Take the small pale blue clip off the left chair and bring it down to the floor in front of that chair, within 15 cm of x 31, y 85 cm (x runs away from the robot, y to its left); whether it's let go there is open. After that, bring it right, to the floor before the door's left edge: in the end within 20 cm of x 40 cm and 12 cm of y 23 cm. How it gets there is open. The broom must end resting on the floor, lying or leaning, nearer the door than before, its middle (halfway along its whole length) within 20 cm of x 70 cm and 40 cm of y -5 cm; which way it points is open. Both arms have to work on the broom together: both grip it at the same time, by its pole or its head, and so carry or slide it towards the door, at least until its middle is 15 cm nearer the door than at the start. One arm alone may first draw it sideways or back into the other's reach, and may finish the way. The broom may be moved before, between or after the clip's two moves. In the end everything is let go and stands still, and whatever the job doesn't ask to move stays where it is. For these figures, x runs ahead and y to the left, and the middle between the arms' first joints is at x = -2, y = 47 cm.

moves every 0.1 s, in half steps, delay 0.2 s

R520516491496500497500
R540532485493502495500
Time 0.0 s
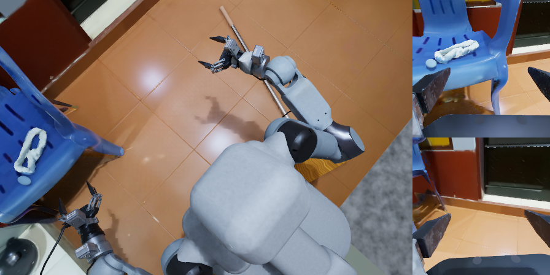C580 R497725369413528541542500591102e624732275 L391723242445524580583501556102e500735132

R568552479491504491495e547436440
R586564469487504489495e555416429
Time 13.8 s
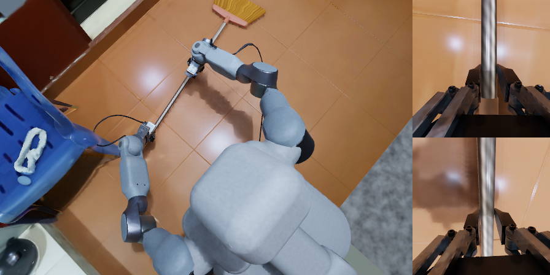C580 R482851403482597515416477550021e555734337 L430850316512590543585514449022e444747205

R495506507500500500533 L501508502500498500534
R498504505500500500533 L501502502500498500534
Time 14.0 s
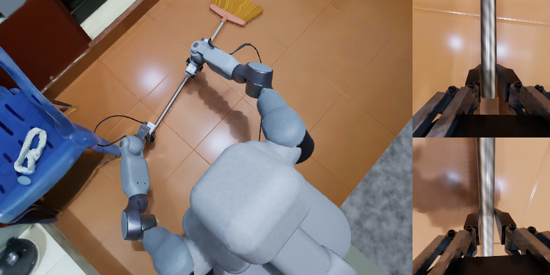C580 R480852404482597515416477549021e551734337 L430852316511590543585514449022e444747206

R501502502500500500527 L501500502500500500529
R500500500500500500509 L501500502500500500511
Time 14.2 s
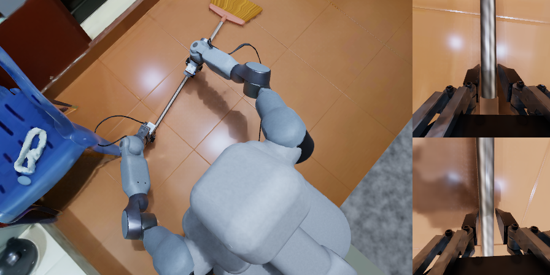C580 R480853404482597515416477549035e549733337 L430853316511590543585514449034e444747207

hold
hold
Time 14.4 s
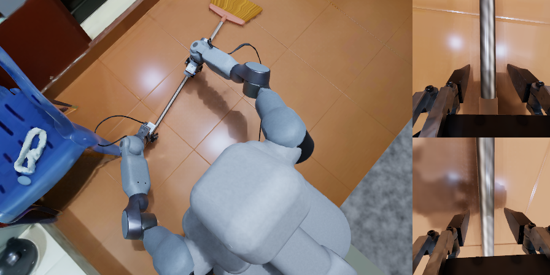C580 R480853404482597515416477549052e549733337 L430853316511590543585514449053e444747207

hold
hold
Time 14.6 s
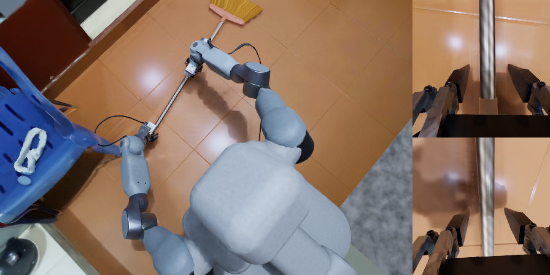C580 R480853404482597515416477549052e549733337 L430853316511590543585514449054e445747207

hold
R504472495 L496478489496510505500
R511444492 L492454477494520510500
R519420492501500502508 L483418468492530518500
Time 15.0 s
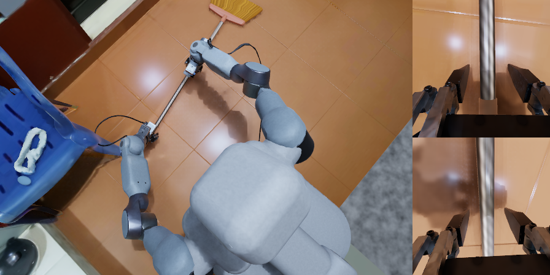C580 R480852404482597515416477549052e550733338 L430852315511590542584513448054e444746206

R522408486501498502508 L483400457488538520500
R530406488501498502516 L481386456489544522500
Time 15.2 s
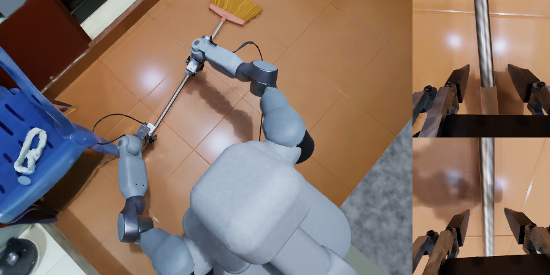C580 R483846404483597515416478550053e558732339 L428847312510592537579515441054e440744203

R535410490499498503512 L475384450490546524500
R546416493501498502519 L475384445490544524500
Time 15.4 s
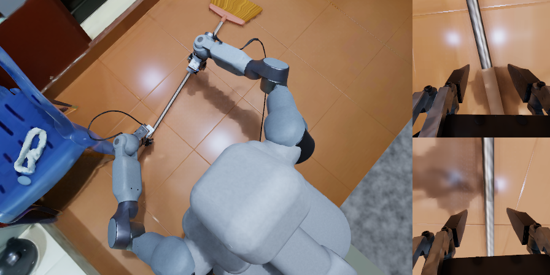C580 R486837403483597515416478550061e567730340 L426837306509595531568517429054e433739199

R553418496501498502514 L475386445489542522500
R554420495500498500519 L475386445491540521500
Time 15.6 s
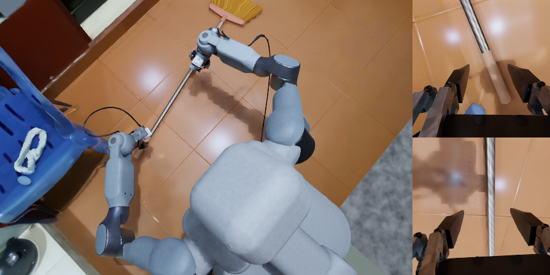C580 R491828402482597515416477550071e576726342 L423825300505597525555519419054e426732195

R556420499500500500513 L472386445491538521500
R548428497501500502516 L469388444492536518500
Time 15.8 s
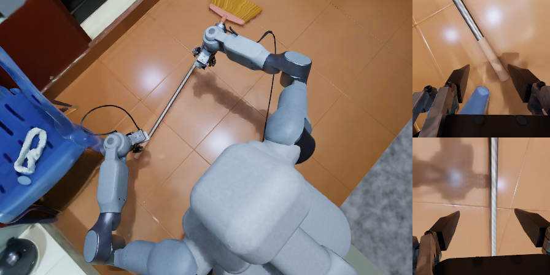C580 R497819402482597515416477549082e584722342 L420814294501598521541518411054e420725191

R545438498501500502510 L466388446493534517500
R523468497500498500506 L458390443493532517500
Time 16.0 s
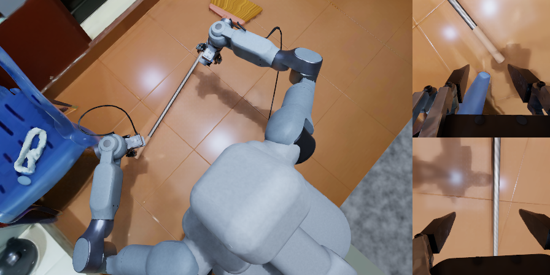C580 R503811402482597515416477549092e591717343 L416803287497599517527517405054e416718186

R507490501 L459392445493530517500e471414454
R500502496 L453392446495526516500e474410453
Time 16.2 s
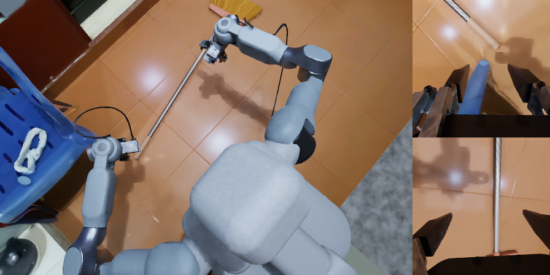C580 R506806402482597515416476549099e595713343 L412792281493599514515515402054e412711182

L449392444495524516500
L446394443495520516500
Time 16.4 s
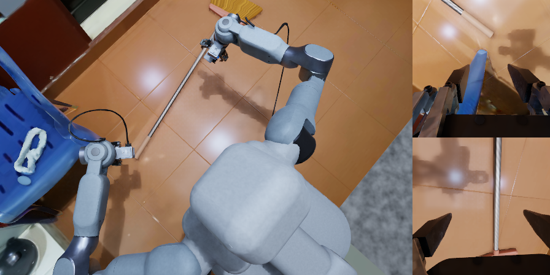C580 R507805402482597515416476549100e596713343 L408781275489598513504514401054e410703177

L446396447496518514500
L438396449498516513505e504430445
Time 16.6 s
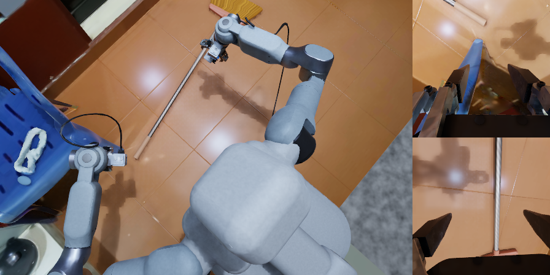C580 R507806401482597515416477549100e596713343 L402770269484598512495511401054e409696171

L434396449499514512505e509424445
L420406450498512513500
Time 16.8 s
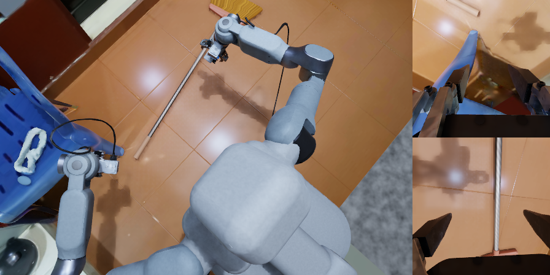C580 R507806401482597515416477549100e596713343 L397760263481598511488509401055e409690166

L412416452498510513500
L398432455499508510500
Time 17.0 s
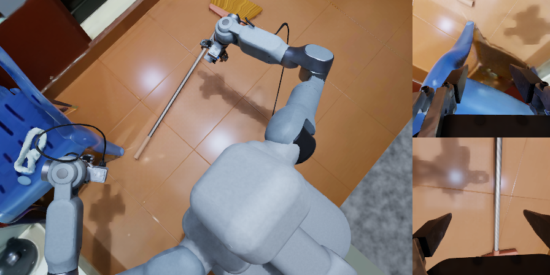C580 R507806401482597515416477549100e596713343 L390750258478597512482508402058e410683160

L385442460499506507500
L378460468499502507500
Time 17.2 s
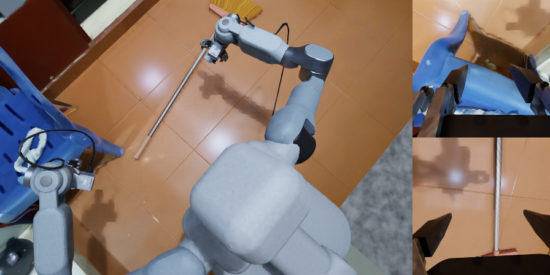C580 R507806401482597515416477549100e596713343 L381742253474596512477507403058e411679157

L370470475502500508500e497474504
L375484479501502506500e493472513
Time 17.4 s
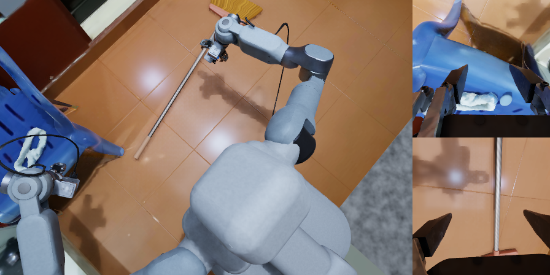C580 R507806401482597515416477549100e596713343 L369737250472595513475505403058e412677155

L376490476497500506500
L402496483
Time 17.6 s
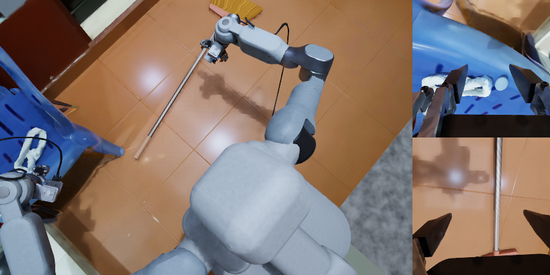C580 R507806401482597515416477549100e596713343 L356734248470594514473506404058e412675156

L425498488499498503500
L461498491
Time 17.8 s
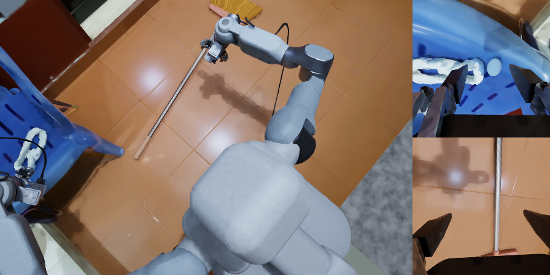C580 R507806401482597515416477549100e596713343 L344733246468594513472504404058e411673158

L488500495e502486499
Le501486497
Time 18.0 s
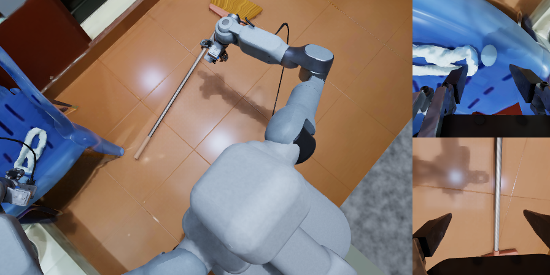C580 R507806401482597515416477549100e596713343 L338733245467593513473503404058e410673160

hold
hold
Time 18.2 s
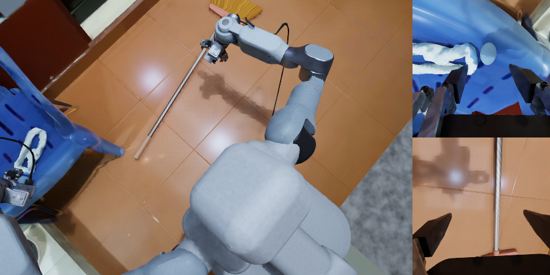C580 R507806401482597515416477549100e596713343 L337733245467593513473504404058e410672160

hold
hold
